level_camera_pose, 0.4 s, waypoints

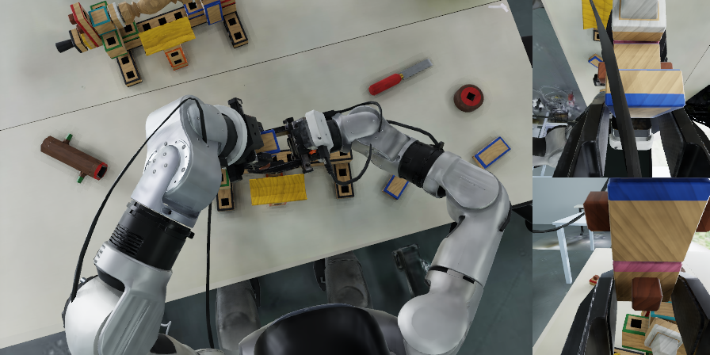R -21 636 138, -96 -8 -27, -27 -3 96, 31. L -8 568 140, 44 89 14, -28 -1 96, 31. Camera 834, 0 99 17, 100 0 0
R495659284404492473473497596031 L498642285544589514472499596031

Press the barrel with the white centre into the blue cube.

R495660284404494472472499596000 L498643285544589513472500596050
